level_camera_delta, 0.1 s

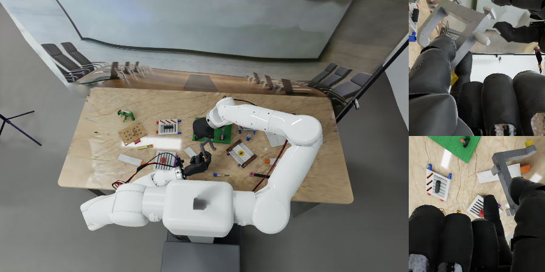R -2 1056 561, 23 95 -20, 93 -28 -23, 26, tips 8 -128 188, 10 -164 189, -3 -130 114, 11 -124 105, 25 -126 96. L -6 1119 497, 36 34 87, 81 -57 -12, 10, tips -8 146 197, -10 154 183, -25 138 99, -4 131 97, 12 130 94. Camera 1308, -1 88 47, 100 1 0

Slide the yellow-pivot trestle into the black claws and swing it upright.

R492505499499497499498t500500500i500500500 L500500500500500500490t499500500i500501500
